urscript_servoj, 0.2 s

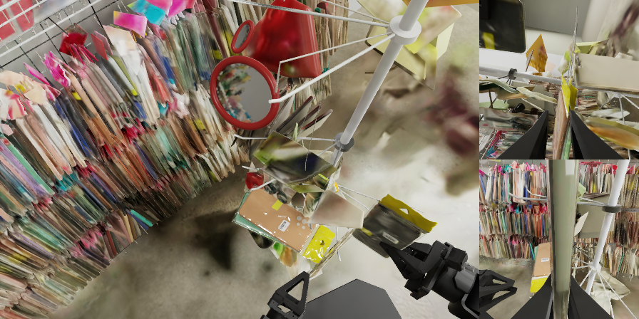R joints 37 20 8 -106 -7 13 -17, 222 -162 713, 87 47 -13, 47 -88 0, 10. L joints -8 -3 -28 47 -76 50 40, 235 -19 575, 54 -84 6, -10 -13 -99, 22. Camera 186 153 1380, 41 -17 -90, -39 -92 0
servoj([0.6470, 0.3534, 0.1368, -1.8574, -0.1157, 0.2252, -0.2911]) # right
rq_move(230) # right
servoj([-0.1388, -0.0597, -0.4943, 0.8162, -1.3349, 0.8643, 0.6973]) # left
rq_move(198) # left

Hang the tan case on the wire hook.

rq_move(255) # right
servoj([-0.1276, -0.0518, -0.4959, 0.7991, -1.3377, 0.8676, 0.6966]) # left
rq_move(196) # left
